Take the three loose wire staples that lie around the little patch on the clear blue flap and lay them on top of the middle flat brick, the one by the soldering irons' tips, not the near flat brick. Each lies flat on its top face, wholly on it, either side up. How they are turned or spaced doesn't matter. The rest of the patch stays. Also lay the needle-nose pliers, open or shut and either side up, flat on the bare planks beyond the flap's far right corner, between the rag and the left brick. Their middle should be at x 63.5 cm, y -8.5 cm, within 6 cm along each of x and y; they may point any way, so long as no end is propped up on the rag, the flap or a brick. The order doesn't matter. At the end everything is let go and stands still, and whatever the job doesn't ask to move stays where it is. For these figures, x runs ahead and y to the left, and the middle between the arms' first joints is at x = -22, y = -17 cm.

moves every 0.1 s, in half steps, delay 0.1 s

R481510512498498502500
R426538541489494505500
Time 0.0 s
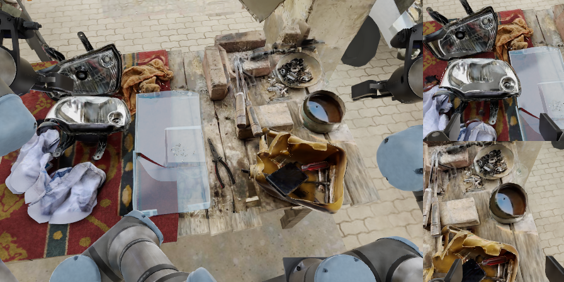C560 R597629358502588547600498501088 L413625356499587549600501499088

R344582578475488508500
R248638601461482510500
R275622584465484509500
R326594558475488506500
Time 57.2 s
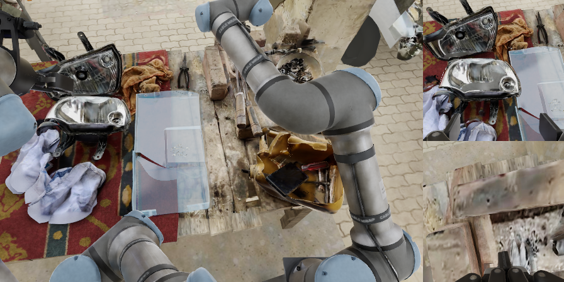C560 R524695477499599514600501500002 L413625356499587549600501499088

R521502514
R509502507
R504502502
hold
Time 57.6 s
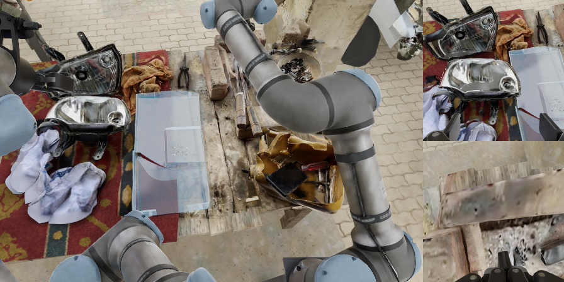C560 R528695479500599514600500502002 L413625356499587549600501499088

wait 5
R500512504498500500498
R499524508494500499498
R499528510492500499499
R501536510490500499498
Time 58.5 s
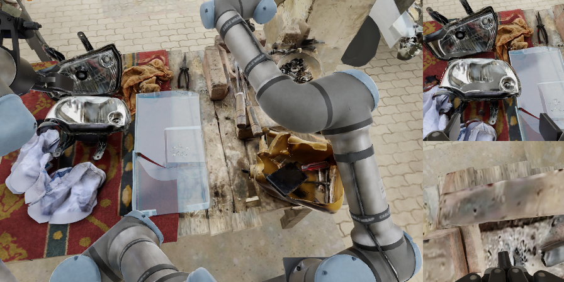C560 R528697480500599513600500502002 L413625356499587549600501499088

R501540510490500499499
R501538510492500499499
R501542510492500501498
R501542508492500501499
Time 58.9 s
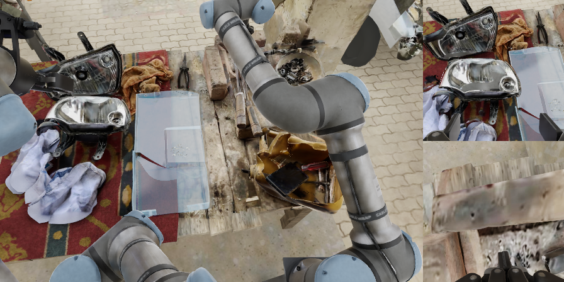C560 R528701481500600509600500502002 L413625356499587549600501499088

R499534506494500501499
R500536504
R500538504
R500530504
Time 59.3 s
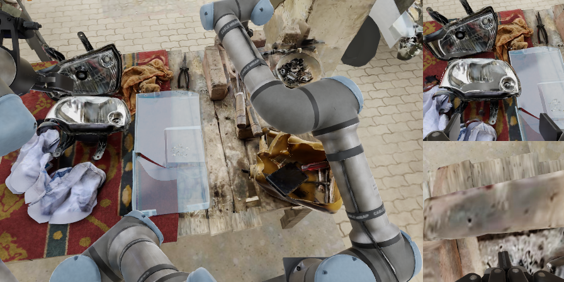C560 R528706482500600506600500502002 L413625356499587549600501499088

R500530504
R502532502
R502530500
R502528500
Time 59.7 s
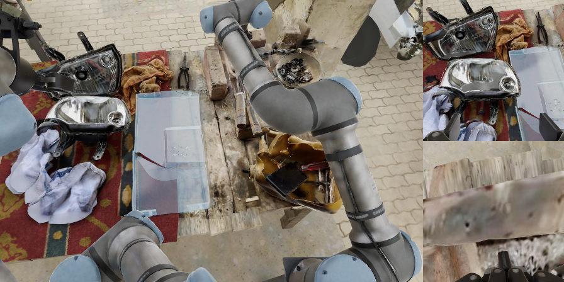C560 R528709482500600506600500502002 L413625356499587549600501499088

R500524500
R500518500
R500512500
R500508500
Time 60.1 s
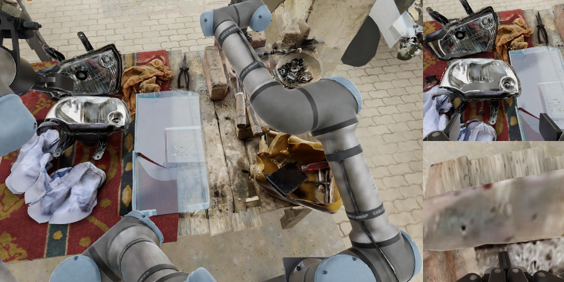C560 R528712482500600506600500502002 L413625356499587549600501499088

R500504500498500500514
R500502500498500500512
R500502500498500500512
R500500500500500500511
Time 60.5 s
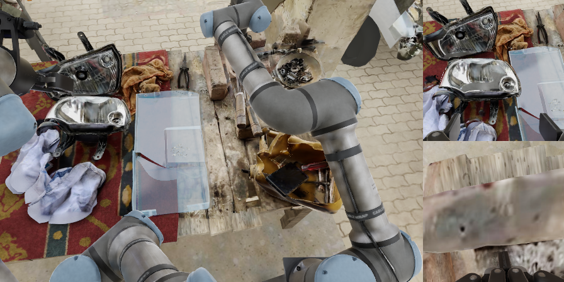C560 R528713482500600505600500502006 L413625356499587549600501499088

hold
hold
hold
hold
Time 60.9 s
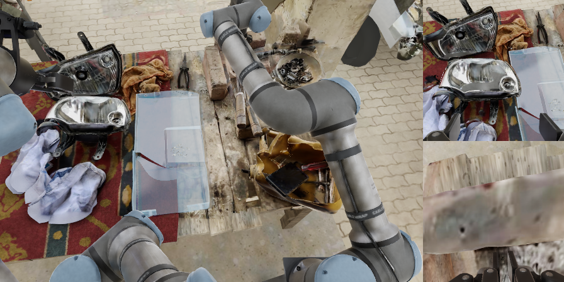C560 R528714482500600505600500502013 L413625356499587549600501499088

R502496498
R502496498
hold
hold
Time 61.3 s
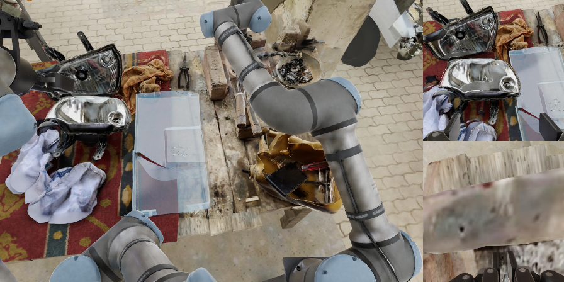C560 R528714482500600505600500502013 L413625356499587549600501499088

hold
hold
R498492502
R498486502
R498476500
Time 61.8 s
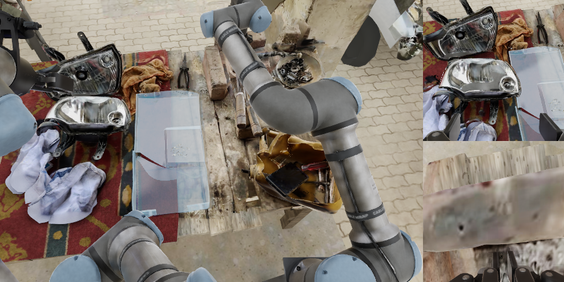C560 R528713482500600505600500502013 L413625356499587549600501499088

R498466500502500500500
R500460498504500500500
R498454496506500501500
R498454496506500499500
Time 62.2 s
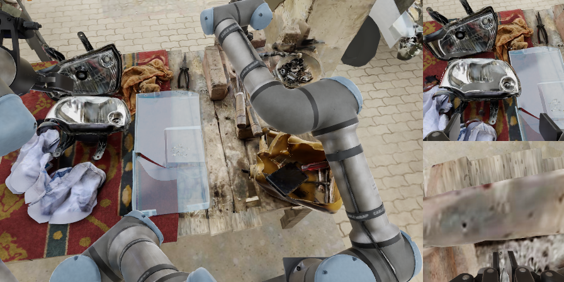C560 R528709482500600506600500502013 L413625356499587549600501499088

R499454494508500499500
R497454492508500499500
R497454490508500501500
R497460490508500501500
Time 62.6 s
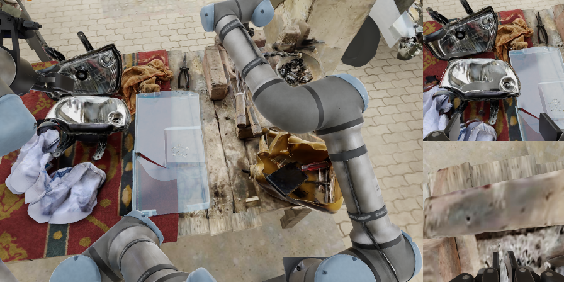C560 R528704481500600509600500502013 L413625356499587549600501499088

R497460490508500501500
R497460490506500501500
R497462490
R497472492
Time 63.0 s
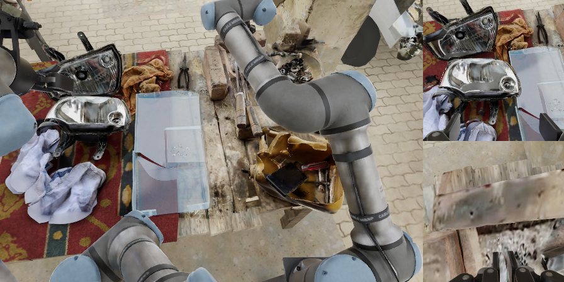C560 R529699480500599512600500502013 L413625356499587549600501499088

R497482494
R496490496
R496496498
hold
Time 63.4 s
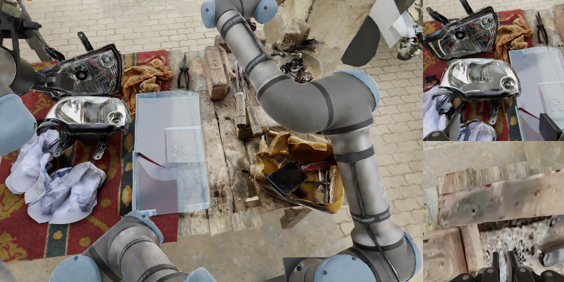C560 R528696480500599513600500502013 L413625356499587549600501499088

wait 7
R502504500
R494504495502498500500
R476504482500492500500
R448506457500484498500
